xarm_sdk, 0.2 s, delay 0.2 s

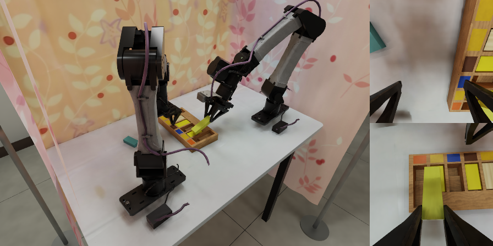R 107 -33 86, 7 57 -82, 99 -13 -1, 28. L 196 131 67, -1 -3 -100, -4 -100 3, 90. Camera -397 533 608, 61 -53 -59, -66 -75 0
right.set_servo_cartesian([107.4, -32.8, 86.5, -179.6, -35.0, 82.3])
right.set_gripper_position(264)
left.set_servo_cartesian([196.0, 131.1, 66.9, 178.2, 0.3, -2.1])
left.set_gripper_position(850)

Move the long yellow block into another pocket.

right.set_servo_cartesian([169.1, -30.1, 90.7, -179.4, -41.3, 84.9])
right.set_gripper_position(160)
left.set_servo_cartesian([244.8, 122.5, 63.8, 177.1, 0.0, -4.2])
